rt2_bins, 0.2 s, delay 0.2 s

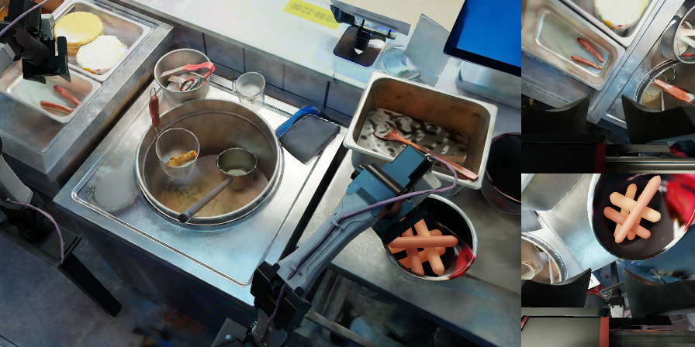R 312 -454 284, 37 -19 -91, -49 -87 -2, 64. L 335 461 237, 43 21 -88, 51 -86 5, 64. Camera -178 -437 1218, 45 24 -86, 47 -88 0

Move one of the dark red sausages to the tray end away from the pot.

0 136 113 122 129 129 99 113 141 150 103 123 131 173 121
